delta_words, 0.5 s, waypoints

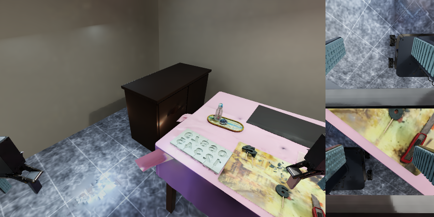R 442 471 276, -1 100 2, 100 1 -5, 84. L -432 468 267, -1 100 0, 100 1 -1, 84. Base. Head 0 32. Camera 649, 0 54 84, 100 1 0

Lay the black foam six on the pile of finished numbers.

R right 0 tipaway 0 L tipaway 0 B522491529
